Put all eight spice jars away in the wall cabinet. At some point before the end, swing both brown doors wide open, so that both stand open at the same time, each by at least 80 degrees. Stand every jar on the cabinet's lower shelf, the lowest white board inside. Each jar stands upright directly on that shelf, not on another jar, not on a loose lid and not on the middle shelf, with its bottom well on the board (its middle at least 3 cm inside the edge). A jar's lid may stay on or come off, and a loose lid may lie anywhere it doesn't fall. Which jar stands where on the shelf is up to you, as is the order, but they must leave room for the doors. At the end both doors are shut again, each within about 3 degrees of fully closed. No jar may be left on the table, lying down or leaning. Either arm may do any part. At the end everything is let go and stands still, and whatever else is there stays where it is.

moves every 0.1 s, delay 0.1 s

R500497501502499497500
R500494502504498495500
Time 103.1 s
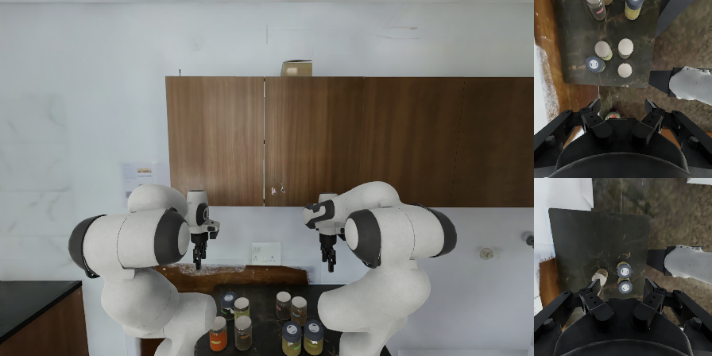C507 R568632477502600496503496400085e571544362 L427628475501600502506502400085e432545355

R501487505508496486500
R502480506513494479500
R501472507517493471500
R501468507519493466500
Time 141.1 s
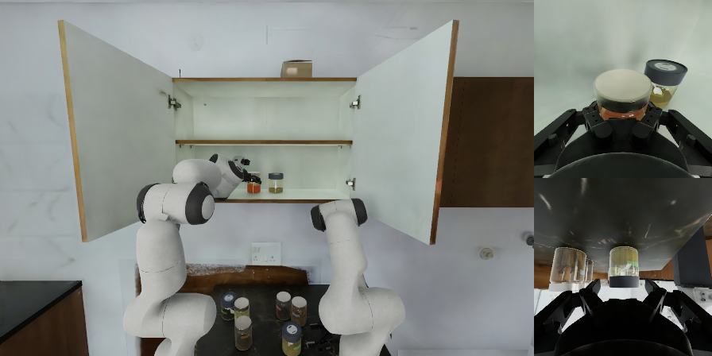C507 R546705463415541533466505406085e570564457 L483547557553542574582499443078e436537398

L498506505
L498506505
L498506505
L498506505
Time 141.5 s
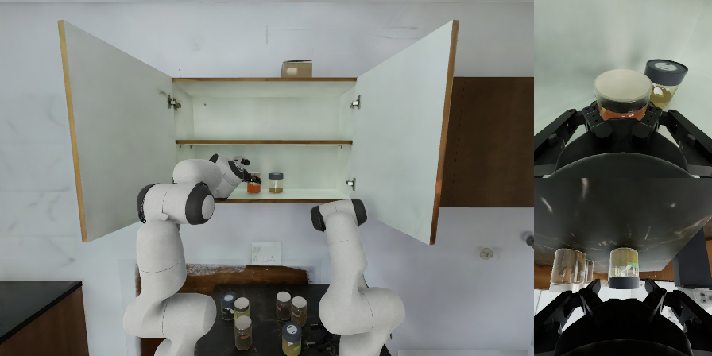C507 R546706463415541533466505406085e570564457 L483547557552542574582499443078e436537398

L498506505
L499506505
L499506504
L499506503
L499506503
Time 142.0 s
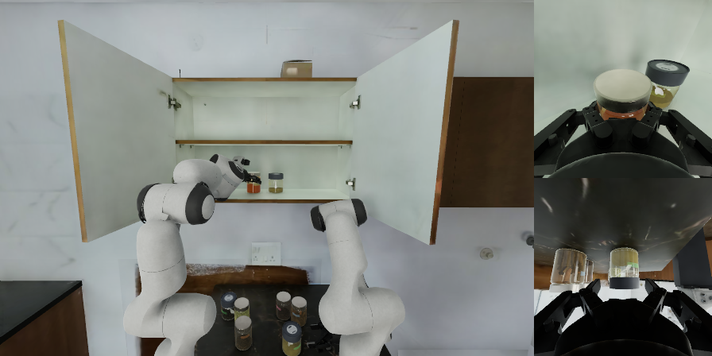C507 R546706463415541533466505406085e570564457 L483547558552542575582499443078e436537398

L499506503
R495505501 L499506503500500501514
R490510502 L499506503499500501507
R479520505 L499504503499500501507
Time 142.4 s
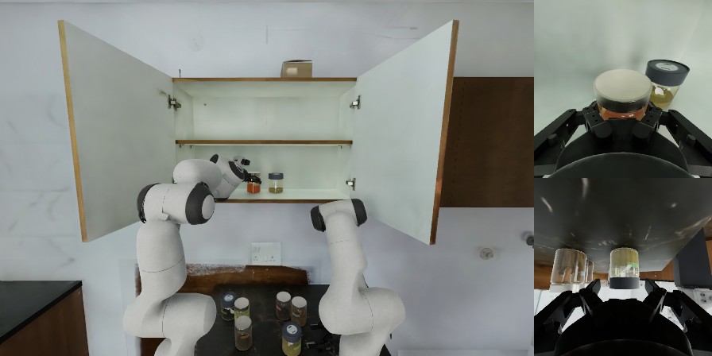C507 R544706464415541534465506406085e569566458 L483548558552542575582500443082e436537399

R470529507 L499503502499500500505
R462532509 L499498500
R458532511 L500493498
R460526511 L499490493
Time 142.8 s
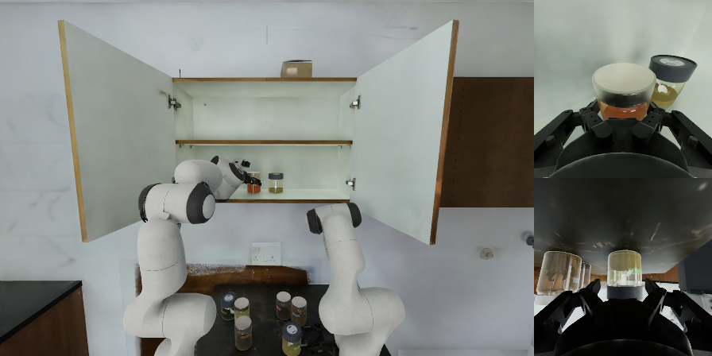C507 R535713467416541534465506407085e565570462 L483550559552543574582500443085e436537400

R463520512 L498490488
R471513511 L495489481
R478508510 L491489474
R486505509 L484488465
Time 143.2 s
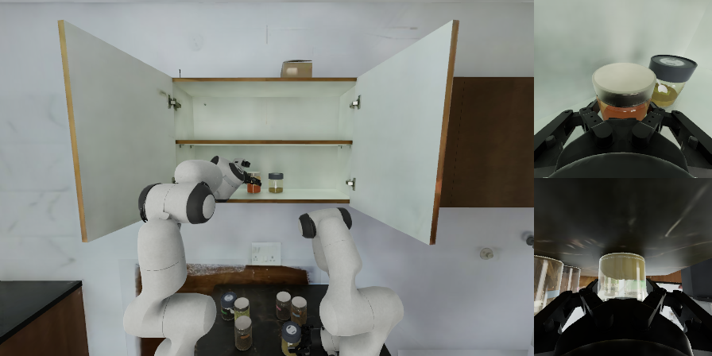C507 R523718470414540533466506406085e558575464 L482550558552542574582500443085e436537398

R491503507 L477488456
R495503505 L467486444
R498503504 L461485435
R500503503e504497499 L457485426499502499500
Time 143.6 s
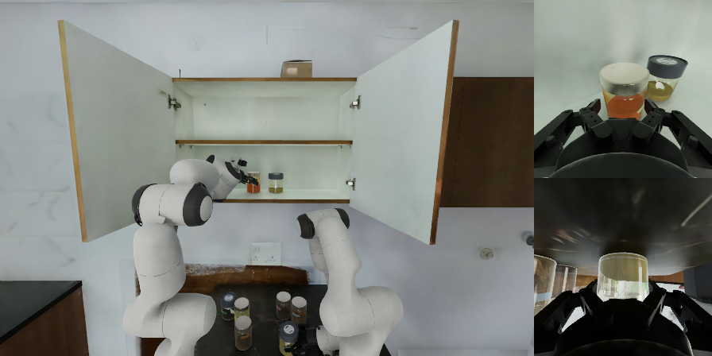C507 R521718471414539534466507406085e557575464 L476547551551542575583501444085e435537390

R501503503e504497499 L456485420
R501500503498500499466 L465490417499505499500
R502497504498501499466 L474495416500507500500
R502484505498501499468 L488503414501513500500
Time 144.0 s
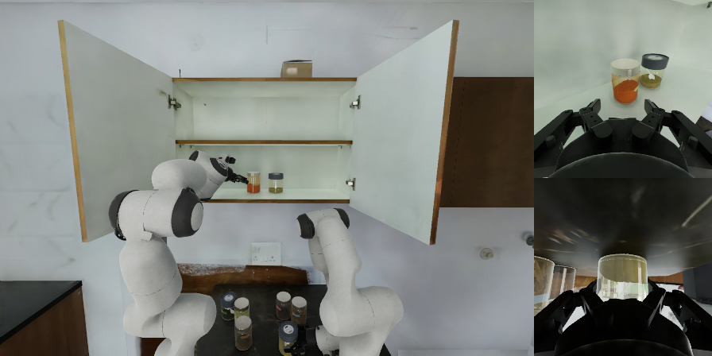C507 R521718470414540533467506406081e557575464 L464543534552543574581503441085e433539373

R502473505498501499470 L499509411502517501500
R502447510497500499470 L511517409502522501500
R501422514496499500470 L520522408503526501500
R499398518496497501490 L527529412503528500500
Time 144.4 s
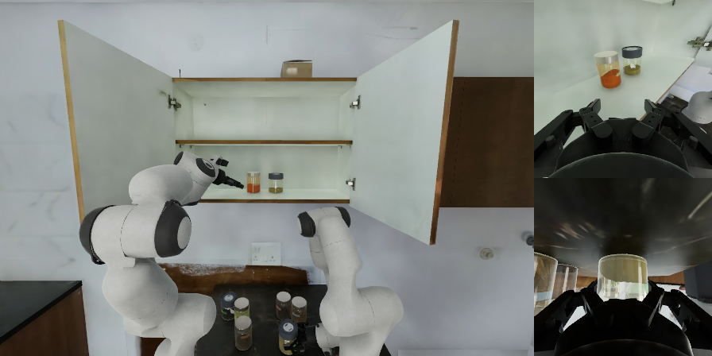C507 R521711474415542532467504406081e559564454 L466548510565544562566509425085e428545356

R498382520496495501490 L530535416504529499500
R499376520497496501490 L529542428502528499500
R499375517498497501490 L527547439501526498500
R499378512 L524554454499523498500
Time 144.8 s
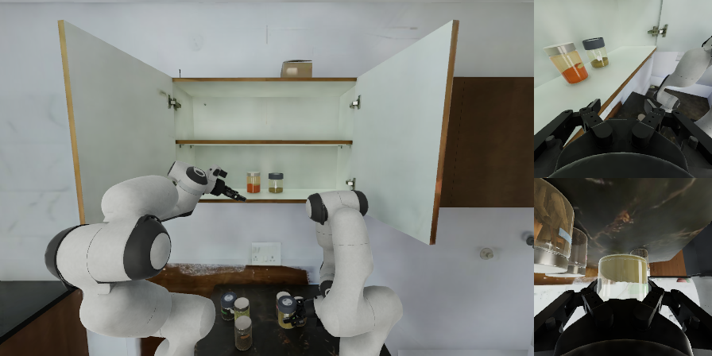C507 R520685483413543527471501404081e565547431 L473560495577545546546512412085e423549349

R501383508499501500490 L521558466498521497500
R503387504500503500490 L518564479496519497500
R504390502500504500490 L515568490495518497500
R505392500500505500490 L511570503493515497500
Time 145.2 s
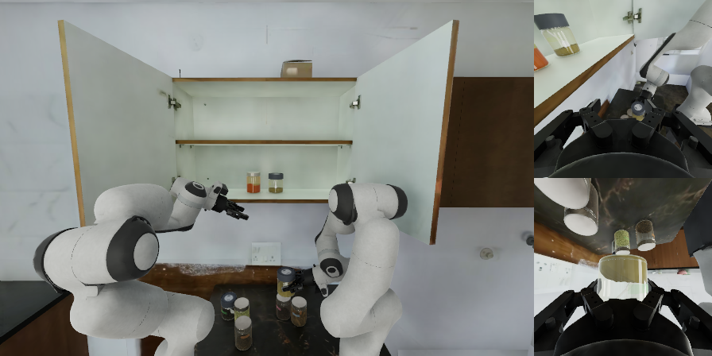C507 R519649491414542527469499405081e576538393 L478582489584547528526511404085e418547354

R508394499500507500490 L508571512492514498500
R512395498501509499490 L504570518492512498500
R516396499501511499490 L501569521492511498500
R518396499502513499490 L497566523492510497500
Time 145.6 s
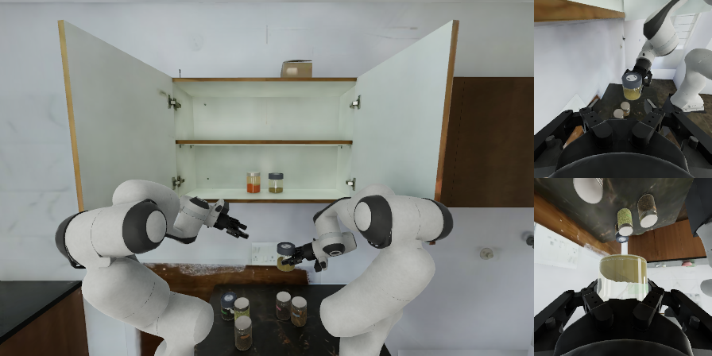C507 R520623493415542532464498407081e581542369 L478603493585549518517506402085e418542367

R519396498501515499490 L493563525492510497500
R520398495501516498490 L487560527493509497500
R520399493501518498490 L483559529494509497500
R522399491501520498490 L478558529495508497500
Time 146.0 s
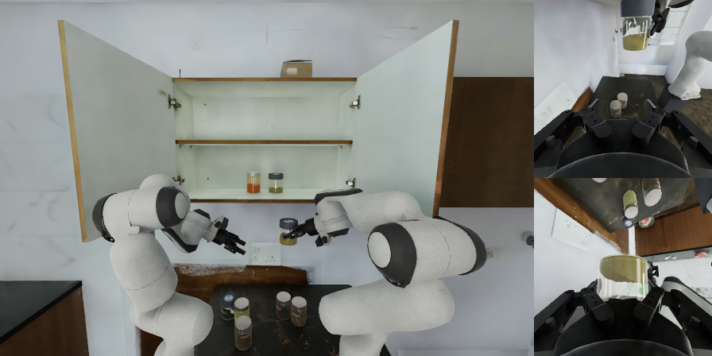C507 R523588494421541545450499413081e577552349 L472628500586551507507501400085e423538392

R524400491501522498490 L474557528495508496500
R530403494501524498490 L469556527496508496500
R536407497500525498490 L464554526497507496500
R545421508500525498490e465509492 L459553526498507495500
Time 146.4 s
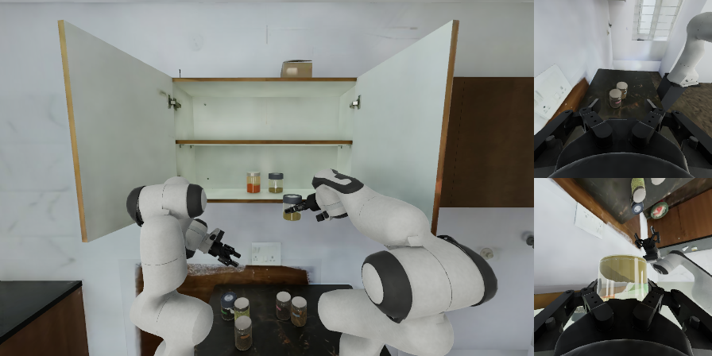C507 R528563494431541559435500424081e570558341 L464645506586551500500498400085e427540413

R553434517499525499490e469498505 L457551526498506494500
R562452534499524499490 L455550526499506494500
R570465550498524499490 L454549526500506494500
R566479568498522499490 L454549526501506493500
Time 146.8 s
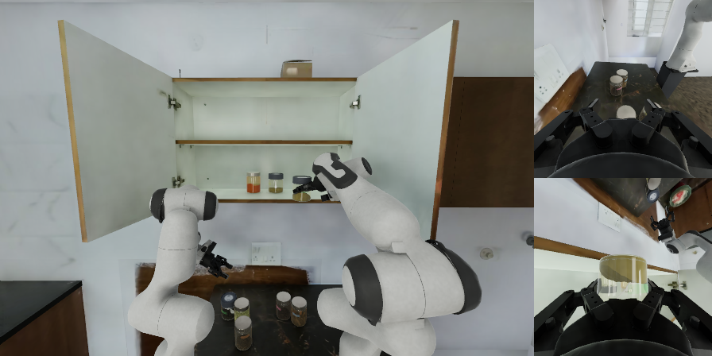C507 R544545502447541575418500442081e562555345 L448666512586550494493499400085e429552437

R559487579498520499490 L454548526501506493500
R537493588498515499490 L457550525501506492500
R518495593498512499490 L460551525502506492500
R497495592499508499490 L468548523501505492500
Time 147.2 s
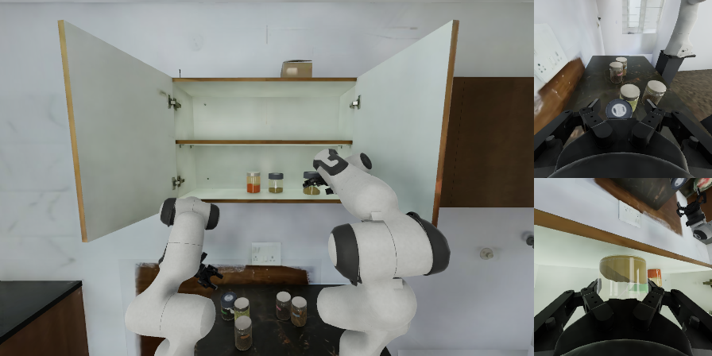C507 R554545522457542580412500453081e560547360 L435682516587549490488502401085e426565452

R485493590500506499490 L474544521501505493500
R482490578501504500490 L484536517501503493500
R484488567501504500490 L491528515501503494500
R491488552501504500490 L498519512500501494500
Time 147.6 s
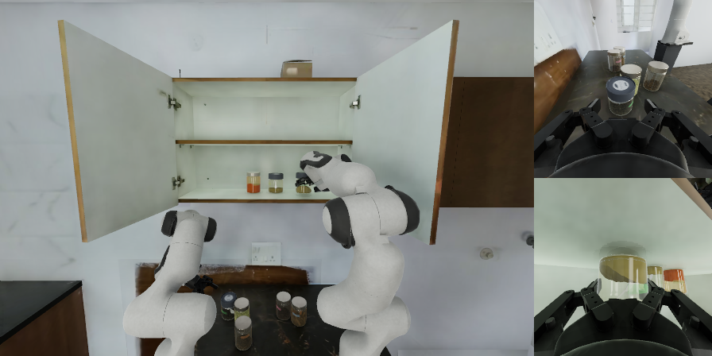C507 R545549546459544580411499454081e562539380 L428699519587547487483504402085e420580462

R497488540502504500490 L502511511500500494500
R502490529502504500490 L503503509500499495500
R504492521502504499490 L503498508500499495500
R506494514502504499490 L501492508500499496500
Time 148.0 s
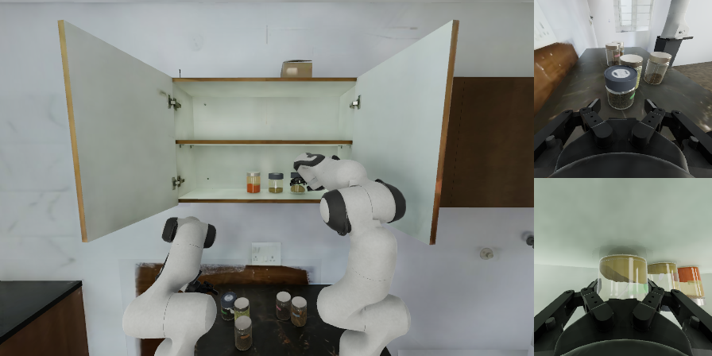C507 R541551557458544580411498455081e564537392 L429707520588545485481504402085e419587466

R507495510502504499490 L500488508500498496500
R508494506502504498490 L499486509500498496500
R508496503502503498490 L498486508500498496500
R508496502502503499490 L499486508500498496500
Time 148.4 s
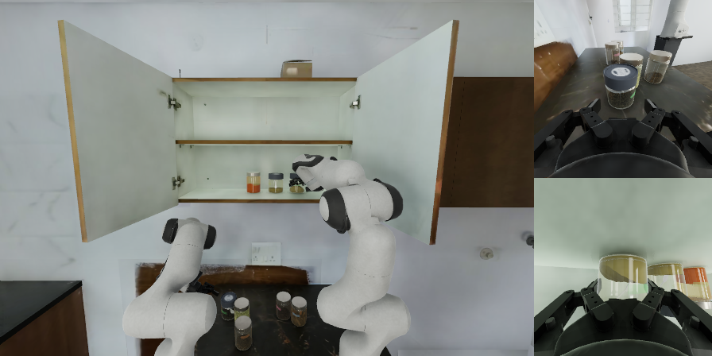C507 R541551558459543580411498455081e564537394 L430707520588545485481505402085e419588466

R509497502502503499490 L499486507500498496500
R509498502502503499490 L499487506499498496500
R509499502502503499490 L499490504499498497500
R508499501502503499490 L500494502
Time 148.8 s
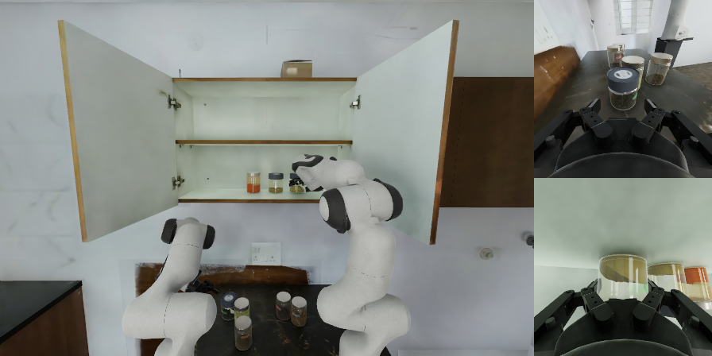C507 R541551558459543581410498455081e564537394 L429704522589543486482507402085e418588466

R508499501501503499490 L501497501
R508499501501503499490 L502498500
R508499501501502499490 L503499500
R508499501501502499490 L502499500
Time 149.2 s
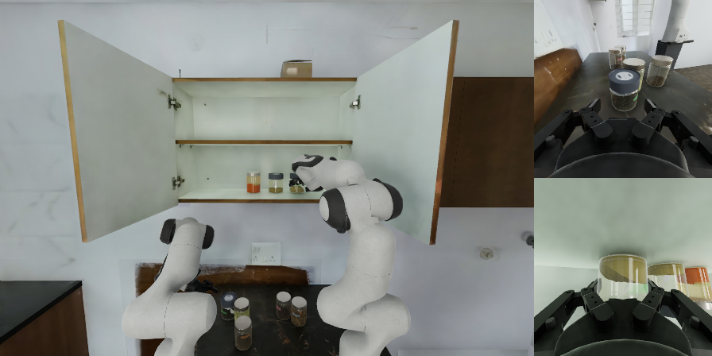C507 R541551559459543581410498456081e564537394 L429704522590542487483506402085e417588466

R508499500
R507499500
R505498499
R504498499
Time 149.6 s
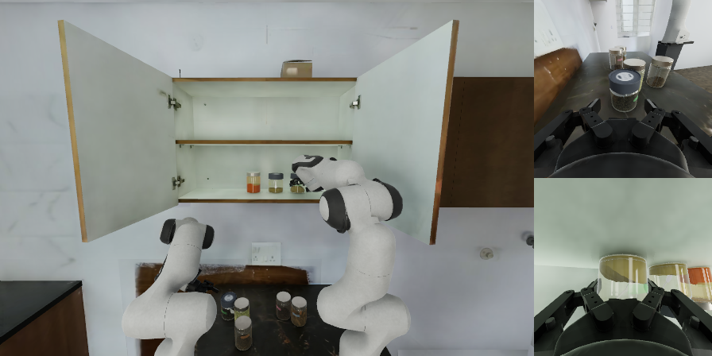C507 R542551559461542582410499457081e564537395 L429704522590542487483505402085e417588466

R503498498
R502498498
R501498498
R500498498
